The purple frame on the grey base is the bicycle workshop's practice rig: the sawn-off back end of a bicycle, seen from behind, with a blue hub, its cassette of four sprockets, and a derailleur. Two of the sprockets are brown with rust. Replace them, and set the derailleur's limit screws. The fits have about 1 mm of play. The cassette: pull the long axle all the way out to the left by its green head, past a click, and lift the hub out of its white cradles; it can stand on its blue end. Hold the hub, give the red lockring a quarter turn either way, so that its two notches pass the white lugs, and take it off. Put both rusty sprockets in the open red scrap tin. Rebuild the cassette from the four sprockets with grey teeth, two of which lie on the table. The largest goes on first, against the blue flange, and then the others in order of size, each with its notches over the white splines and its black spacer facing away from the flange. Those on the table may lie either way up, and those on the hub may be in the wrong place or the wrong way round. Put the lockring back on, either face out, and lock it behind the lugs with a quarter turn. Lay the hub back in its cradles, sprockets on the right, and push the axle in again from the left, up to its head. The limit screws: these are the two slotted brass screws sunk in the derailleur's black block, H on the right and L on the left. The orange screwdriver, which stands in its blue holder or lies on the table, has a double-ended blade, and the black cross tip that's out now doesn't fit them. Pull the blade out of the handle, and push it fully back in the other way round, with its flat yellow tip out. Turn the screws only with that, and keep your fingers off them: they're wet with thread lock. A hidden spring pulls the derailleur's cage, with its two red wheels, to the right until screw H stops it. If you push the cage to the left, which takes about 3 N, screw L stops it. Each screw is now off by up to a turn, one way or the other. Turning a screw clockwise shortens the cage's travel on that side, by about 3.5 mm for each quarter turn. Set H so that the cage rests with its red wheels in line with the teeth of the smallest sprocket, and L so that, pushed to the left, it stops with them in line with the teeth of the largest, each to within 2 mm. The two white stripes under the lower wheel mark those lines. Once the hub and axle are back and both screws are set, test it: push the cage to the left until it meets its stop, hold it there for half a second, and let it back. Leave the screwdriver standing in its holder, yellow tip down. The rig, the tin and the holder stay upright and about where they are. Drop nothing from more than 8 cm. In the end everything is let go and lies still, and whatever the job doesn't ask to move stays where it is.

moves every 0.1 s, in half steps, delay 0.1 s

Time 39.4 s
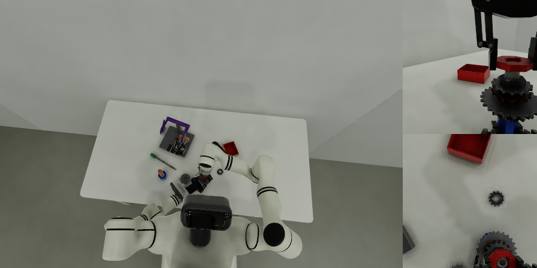C569 R510795306500600500563500422038e562719296 L512819308572535560564500423025e426750237

R504466500500498500490 L500500500500500500517
R508456500500496498490 L504494502
R534472500500482498490 L504492502
R558490499500468500490 L504492502
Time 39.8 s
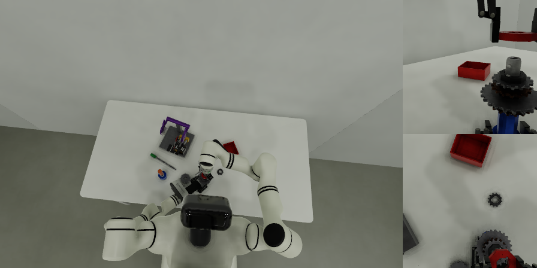C569 R512788306499600500568501427038e566717296 L512819307572535560564500423042e426750237

R590528499498458498490 L494492494
R606556498498450498490 L485490487
R604580496500452498490 L466486474
R596592494500456498490 L454480463
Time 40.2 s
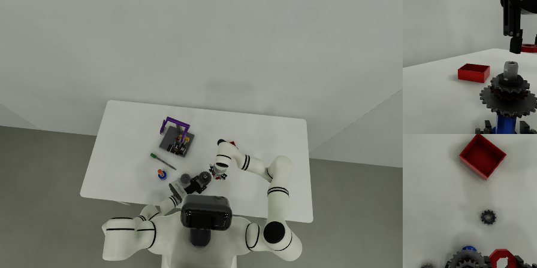C569 R531797307499600501590501456038e580720293 L509817305573534560564500423042e422748234

R582596493498464498490 L442476463490498505500
R574594496498470498490 L442470467480496509500
R550580495498480500490 L441462485461492518500
R532568494498490500490e510534469 L442460497445490527500
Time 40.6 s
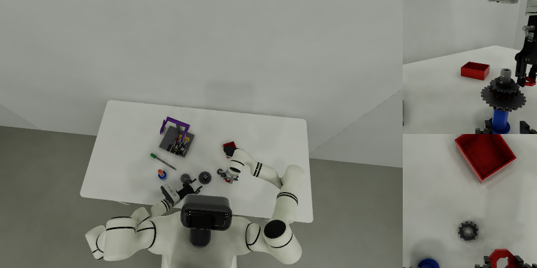C569 R544815306500600500598500479038e591725286 L499810299568548555566492426042e411742230

R514546495e499528478 L444452507440490530500
R504528492 L448452507438490532500e487498591
R500512498 L453442511440488534500e517512629
R502506496 L460436504438482534500
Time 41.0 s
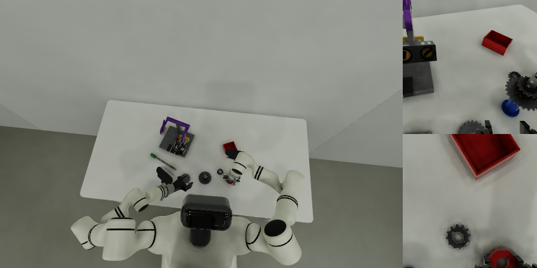C569 R546822306499600500598501481038e592729283 L487801302549580534577477441042e406736245

R500502496500500498514 L456424509446476541500e560482701
R500502496500500498511 L455418519460472544500
R500502496498500500509 L459426516468470544500
R502502496 L459430518470472544500
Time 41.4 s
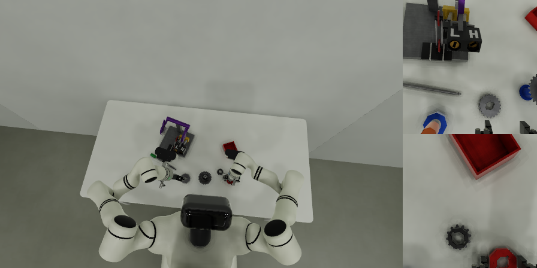C569 R546822306500600500598500481047e591729283 L475787304516598510595487471042e416731276

L473446514480480531500
L486462509489488519500e525440553
L494484502494494508500e503460526
L496492506
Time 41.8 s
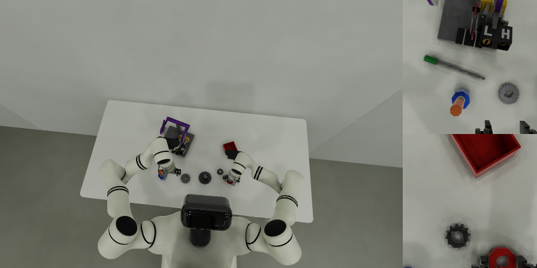C569 R546822306500600499598500481047e591729283 L471780306500600500598500482042e425721291

hold
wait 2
R500484500500498500500
R498470500
R480446499502484500500
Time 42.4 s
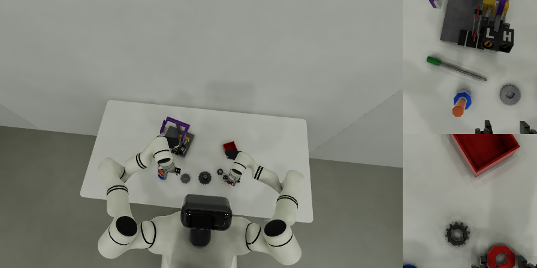C569 R545819305499600499598500481047e591727284 L471779306500600500598500482042e425720291

R466430494502470500500
R443426489502452500492
R433428488502442500492
R421428483500438500495
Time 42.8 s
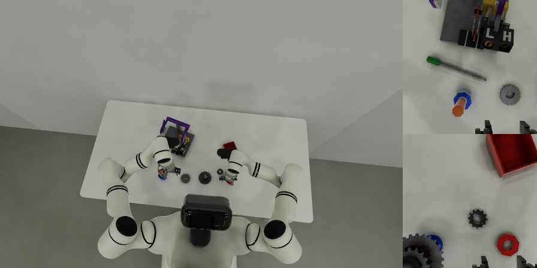C569 R536805303500600500599500512041e586722290 L471779306500600500598500482042e425720291

R419428483500438500500e428472538
R423432482502440500500e428474530
R429438482502444500500
R449456487500458500500
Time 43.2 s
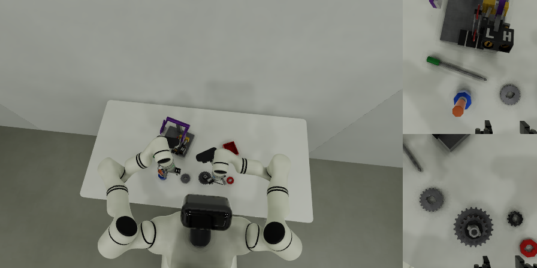C569 R523793300500600500588500548040e575716296 L471779306500600500598500482042e425720291

R464470494500472500500
R484486497500488500500
R492494498
hold
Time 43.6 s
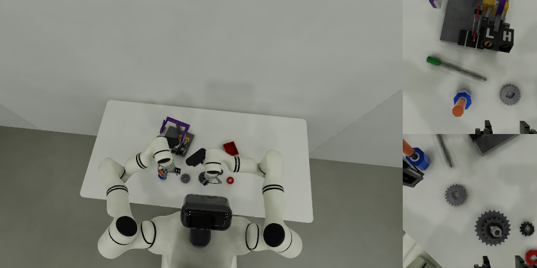C569 R516788299500600500578500562040e568712299 L471779306500600500598500482042e425720291

hold
R494508506
R489516513
R477532525
R470542534
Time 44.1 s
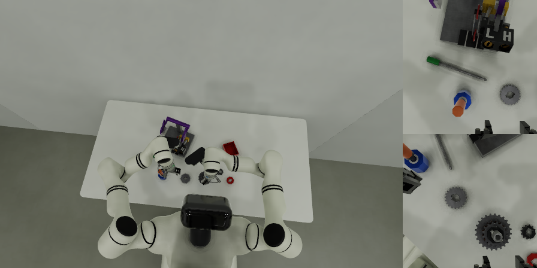C569 R514791302500600499578500562040e566713298 L471779306500600500598500482042e425720291

R476544527
R481540519
R490528509
R496518502
